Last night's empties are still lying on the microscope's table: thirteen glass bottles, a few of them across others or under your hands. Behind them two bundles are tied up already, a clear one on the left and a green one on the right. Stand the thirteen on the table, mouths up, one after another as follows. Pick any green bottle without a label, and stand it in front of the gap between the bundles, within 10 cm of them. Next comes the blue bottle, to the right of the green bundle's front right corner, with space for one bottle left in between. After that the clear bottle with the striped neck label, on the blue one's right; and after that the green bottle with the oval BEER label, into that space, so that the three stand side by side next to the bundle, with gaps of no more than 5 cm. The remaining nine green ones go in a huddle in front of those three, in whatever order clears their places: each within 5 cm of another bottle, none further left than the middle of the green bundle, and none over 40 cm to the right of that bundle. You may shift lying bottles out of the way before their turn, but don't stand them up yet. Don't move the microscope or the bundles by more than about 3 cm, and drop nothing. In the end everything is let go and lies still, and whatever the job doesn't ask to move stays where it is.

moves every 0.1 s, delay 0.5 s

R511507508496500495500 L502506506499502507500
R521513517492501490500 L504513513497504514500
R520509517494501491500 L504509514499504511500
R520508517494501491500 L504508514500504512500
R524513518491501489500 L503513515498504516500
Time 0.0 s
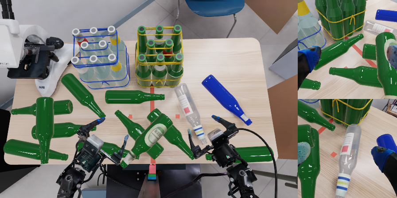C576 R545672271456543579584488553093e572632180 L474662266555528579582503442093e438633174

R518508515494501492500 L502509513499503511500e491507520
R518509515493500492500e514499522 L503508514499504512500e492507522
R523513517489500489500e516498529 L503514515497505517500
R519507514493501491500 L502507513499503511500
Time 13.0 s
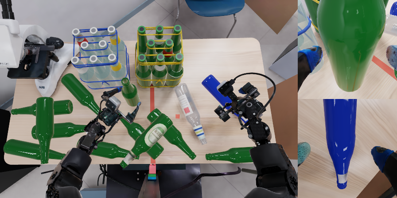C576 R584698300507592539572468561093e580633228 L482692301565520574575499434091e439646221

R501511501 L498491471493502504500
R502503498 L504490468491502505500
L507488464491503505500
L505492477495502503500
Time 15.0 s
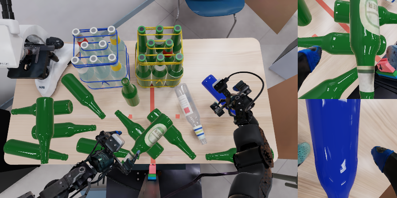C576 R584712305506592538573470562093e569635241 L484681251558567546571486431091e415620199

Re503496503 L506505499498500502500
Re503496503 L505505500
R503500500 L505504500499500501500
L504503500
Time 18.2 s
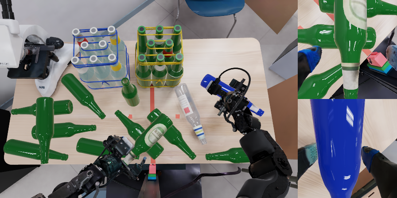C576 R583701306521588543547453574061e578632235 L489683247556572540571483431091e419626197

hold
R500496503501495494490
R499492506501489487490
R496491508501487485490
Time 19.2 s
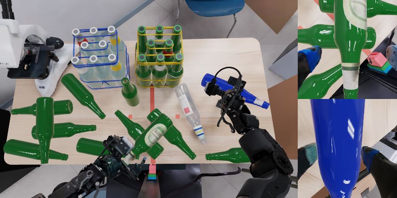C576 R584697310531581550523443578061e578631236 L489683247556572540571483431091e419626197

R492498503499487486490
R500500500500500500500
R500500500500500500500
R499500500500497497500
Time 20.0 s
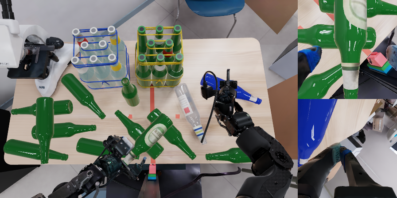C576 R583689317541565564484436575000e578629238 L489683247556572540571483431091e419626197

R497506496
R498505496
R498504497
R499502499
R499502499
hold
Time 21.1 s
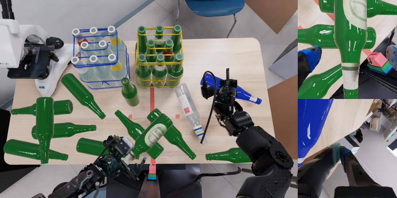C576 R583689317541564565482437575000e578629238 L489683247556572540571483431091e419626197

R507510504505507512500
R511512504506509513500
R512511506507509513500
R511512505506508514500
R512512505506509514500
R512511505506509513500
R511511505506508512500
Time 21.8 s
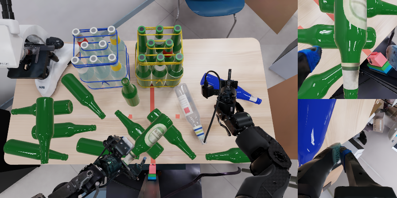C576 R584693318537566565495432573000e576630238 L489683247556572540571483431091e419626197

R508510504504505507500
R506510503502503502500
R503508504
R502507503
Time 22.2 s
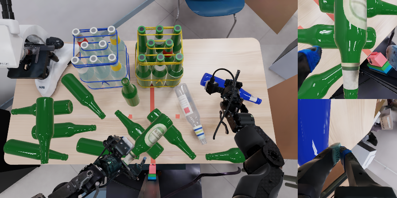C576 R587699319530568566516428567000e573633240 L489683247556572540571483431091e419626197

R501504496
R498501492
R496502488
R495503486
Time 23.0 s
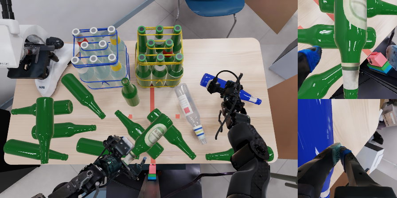C576 R589703319529566569523425562000e568635241 L489683247556572540571483431091e419626197

R493506483
R493507483497500502500
R493508482497500502500
R492508482497500501500
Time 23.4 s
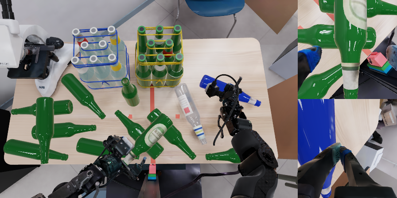C576 R587702316530565570524424561000e573635236 L489683247556572540571483431091e419626197

R492508482497500501500
R492508481497499502500
R492508482497499502500
R493508483496500501500
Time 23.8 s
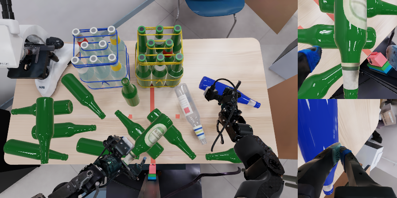C576 R585702312530565570524424560000e576635232 L489683247556572540571483431091e419626197

R494498487497500501500
R496488490
R499475495
R498468498
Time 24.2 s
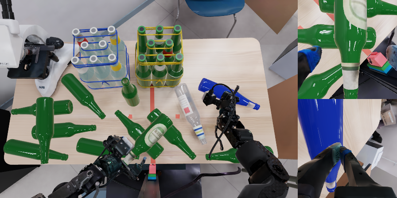C576 R583702307529565570524424560000e579635229 L489683247556572540571483431091e419626197

R499479500
R499492501
hold
R501498501
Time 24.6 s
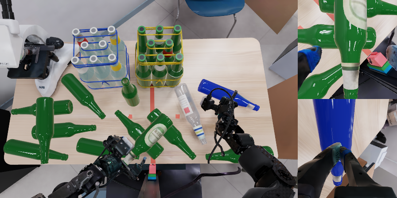C576 R581699302529568567524427564000e582633226 L489683247556572540571483431091e419626197

R501498501
R501498501
R501498501
hold
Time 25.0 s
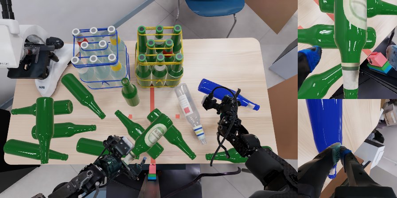C576 R581695302529568568524426563000e585630224 L489683247556572540571483431091e419626197

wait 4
R506501495497497506540
R512501490494493512540
R514499493497496507540
R511499494497497506540
R505502492496495510540
R511499492497496508534
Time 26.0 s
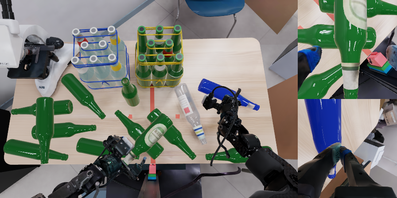C576 R581695301524570567527429565011e586629224 L489683247556572540571483431092e419626197

R510500495498498504518
R504504498498499503506
R502506501499499503500
R502507503499499503500
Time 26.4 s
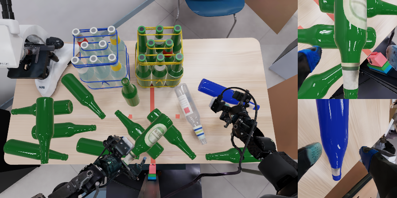C576 R584694298509576564530437571075e589624222 L489683247556572540571483431092e419626197

R501507504499498504500
R502507504499498503500
R502504503
R499503501
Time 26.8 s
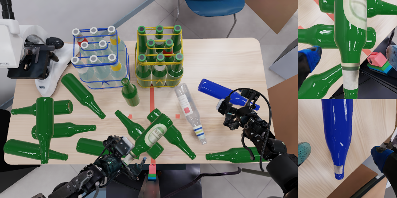C576 R587696296504579561532441574092e590622221 L489683247556572540571483431092e419626197

R498501501
R498502500
R498501500
R498501500
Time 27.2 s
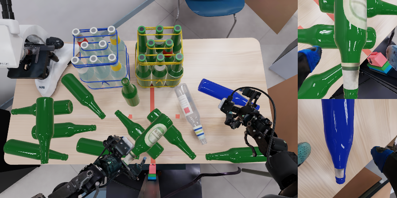C576 R588697298500580560533443575092e589623222 L489683247556572540571483431092e419626197

hold
hold
hold
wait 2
R500511509500500500485
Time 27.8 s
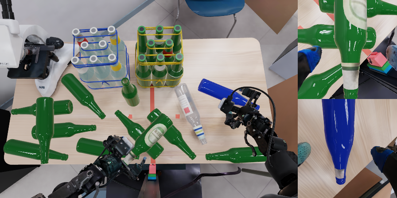C576 R588698298500580560533443575092e589624222 L489683247556572540571483431092e419626197

R500519515500500501485
R499521515500501501491
R503516512
R502509507
R502507506
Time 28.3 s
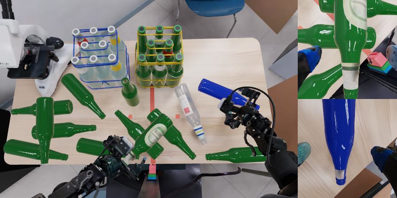C576 R588699299500579561532443575086e588625224 L489683247556572540571483431092e419626197

R502508506
R501508506
R502506505
R503506505
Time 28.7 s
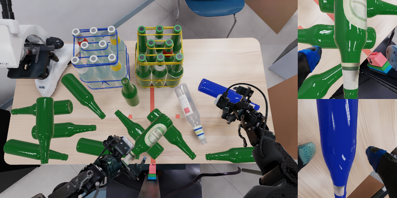C576 R587706304499580560533443575077e582631230 L489683247556572540571483431092e419626197

R502506505
R501506505
R502504504
R502502501
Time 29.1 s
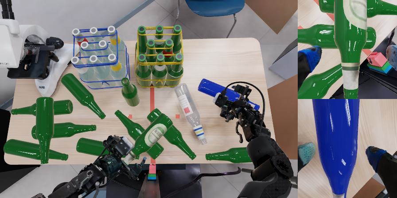C576 R587709306499580560533444575077e578633234 L489683247556572540571483431092e419626197

R502500500
hold
hold
hold
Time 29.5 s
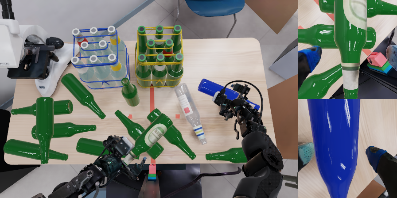C576 R587711308499580560534444575077e574634237 L489683247556572540571483431092e419626197

R501500500500500500460
R501500500500500500460
R502499500500500500460
R501499500500500500460
R500500501500500500460
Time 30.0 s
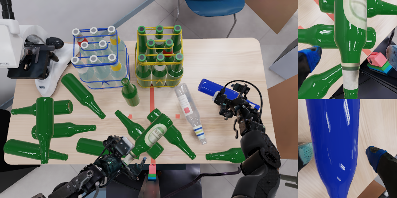C576 R587711308499580560534443575077e573634238 L489683247556572540571483431092e419626197

R501500500500500500460
R500485498500499498490
R500472496500498496490
R497469500503493491490
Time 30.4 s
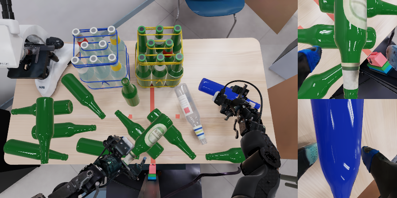C576 R587711308499580560534444576061e574634237 L489683247556572540571483431092e419626197

R492472508504490487490
R490484507503493492490
R493493504502497499490
R501496503
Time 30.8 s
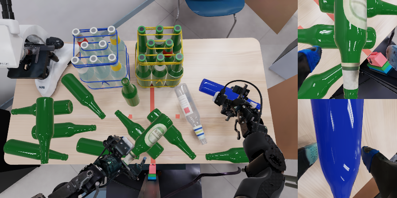C576 R589708305503582557530445578061e577632235 L489683247556572540571483431092e419626197

R503497502
R502498502
R502497503
R501497502
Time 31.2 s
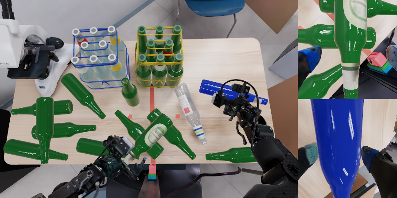C576 R586701307506580560517440578061e583628231 L489683247556572540571483431092e419626197

R501498502
R501498502
hold
R499499502
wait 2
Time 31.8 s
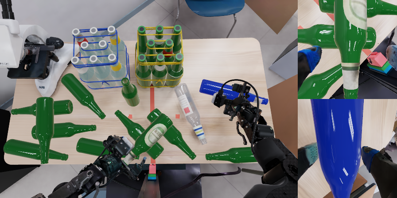C576 R587701307507579561517439578061e583628231 L489683247556572540571483431092e419626197

R498500501
hold
R498494503501496493490
R497488505501492485490
R494486506501490483490
R493486506501490483490
R495488505501491483490
R496488506502491482490
R496489506502491482490
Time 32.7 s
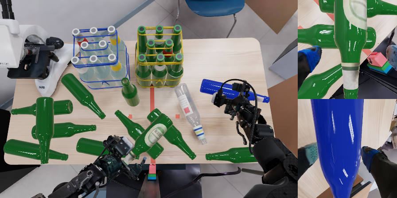C576 R587699308511577562506437577061e583628231 L489683247556572540571483431092e419626197

R496490506501491482490
R495490506501491482490
R494490507502491482490
R494491508502491482490
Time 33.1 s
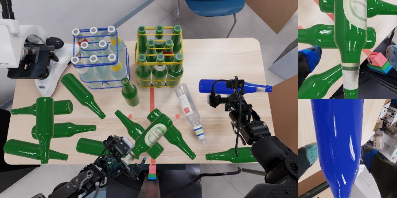C576 R584693311520571567480436574061e584626232 L489683247556572540571483431092e419626197

R494491508502492481490
R495491508502492481490e493508502
R496491508503492481490e493509500
R497493507503493482490
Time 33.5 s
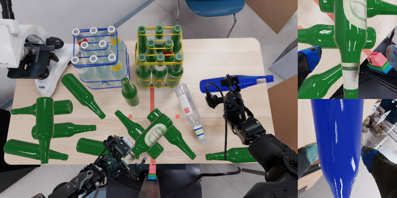C576 R583688314528563573456441568061e583626234 L489683247556572540571483431092e419626197

R498494506502493481490
R498493508502493480490
R498491509503493480490
R498493509503493480490e491508503
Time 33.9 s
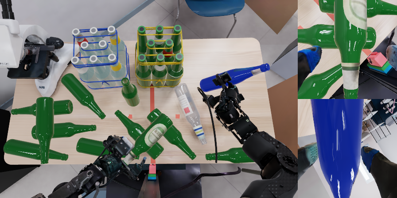C576 R579684319532552579434453558061e581627236 L489683247556572540571483431092e419626197

R497494508502493479490e490509502
R499500505501495480490
R499503504501495480490
R500505503502496485490
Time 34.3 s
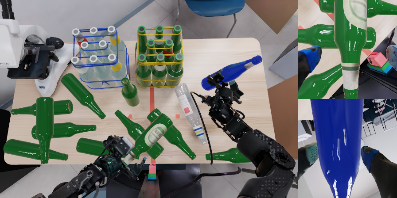C576 R577682322534542584418469548061e578629237 L489683247556572540571483431092e419626197

R501505502502498491490
R502504501502499494490
R502504501502500494490
R502504500502500494490
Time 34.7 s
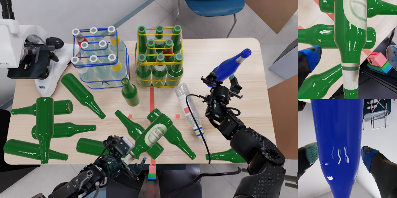C576 R574682325534532588408491539061e574632239 L489683247556572540571483431092e419626197

R500505499502499495490
R501505499502499495490
R502503499501499495490
R502502498500500496490
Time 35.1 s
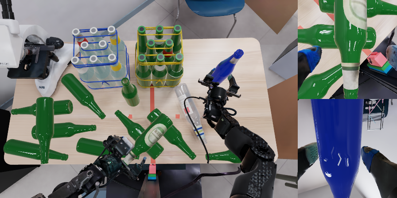C576 R575685326535529589407497537061e570634241 L489683247556572540571483431092e419626197

R502501497
R502501497
R502501497
R501502497
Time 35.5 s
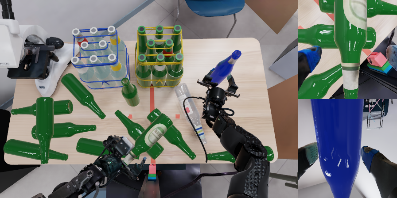C576 R574687326534526590407498536061e568635242 L489683247556572540571483431092e419626197

R501502498
R501501498
R502501498
hold
hold
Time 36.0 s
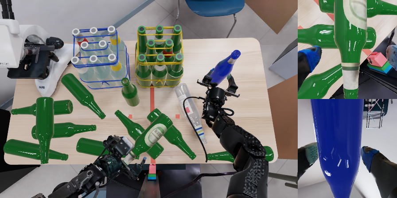C576 R574687326534526590407500536061e567635242 L489683247556572540571483431092e419626197

hold
R501500500500500500533
R501500500500500500533
R500501500500500501526
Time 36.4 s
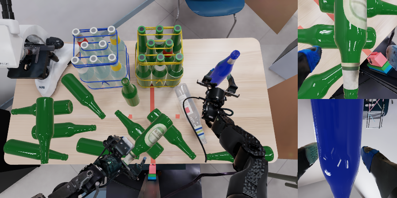C576 R574687326535525590407500536061e567635242 L489683247556572540571483431092e419626197

R499501500500500501508
hold
hold
hold
R494497486
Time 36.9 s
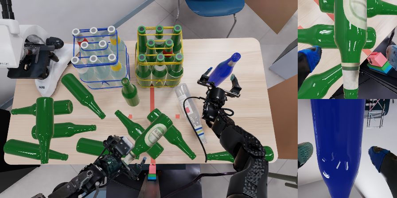C576 R574686326535525590407501536091e568635241 L489683247556572540571483431092e419626197

R489493473
R490497479
R490499484496496507500
R492498481494494511500
R495499480492492513500
R493503482490491515500
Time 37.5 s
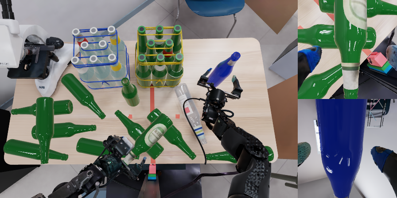C576 R574685321536524590407502537092e571634239 L489683247556572540571483431092e419626197

R494503485489491515500
R494504485489490514500
R494503486489490512500
R495502486489489512500e511488486
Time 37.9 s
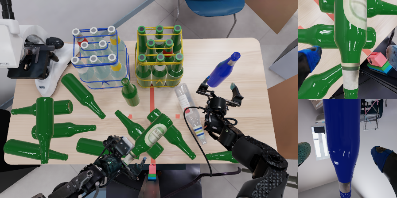C576 R571685314526535590405493530092e580630234 L489683247556572540571483431092e419626197

R494502486489488512500e510490486
R496502485489489511500
R495502484489488509500
R496502484490488508500
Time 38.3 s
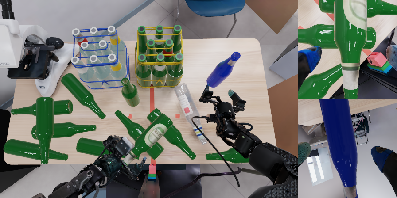C576 R570687307506553584404479520092e587623229 L489683247556572540571483431092e419626197

R495501485490487508500
R496503483489487507500
R496503483490486506500
R496504482491485506500
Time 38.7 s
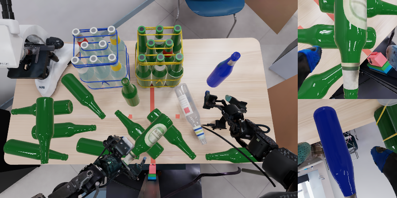C576 R566689300481566572406466507092e591619225 L489683247556572540571483431092e419626197

R495505482491485505500e498506500
R494506483491484504500e496509502
R490506486493484505500
R491508487494486503500
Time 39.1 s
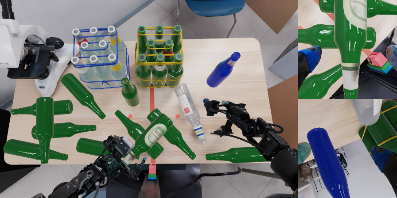C576 R563691293460573555411455495092e592617225 L489683247556572540571483431092e419626197

R494505493496491502500
R494505497497494501500
R494507499498495501500
R493506500499496501500
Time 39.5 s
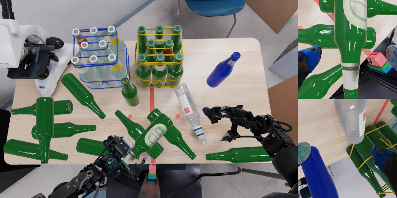C576 R561693285445576534417448481092e591618226 L489683247556572540571483431092e419626197

R494506500499497500500
R495506499499497500500
R494506499499496501500
R495505499499496501500
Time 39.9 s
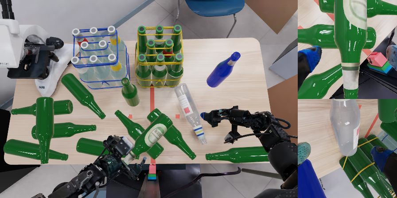C576 R558696283440576525420445475092e589621229 L489683247556572540571483431092e419626197

R497502500
hold
hold
hold
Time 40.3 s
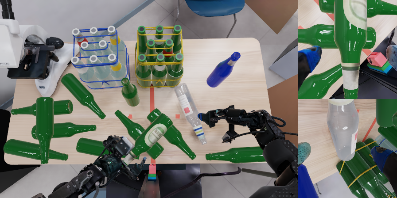C576 R556698283438576521422444472092e587623230 L489683247556572540571483431092e419626197

R490510502500500500485
R483517504500500500485
R480518505500500501492
R490512503
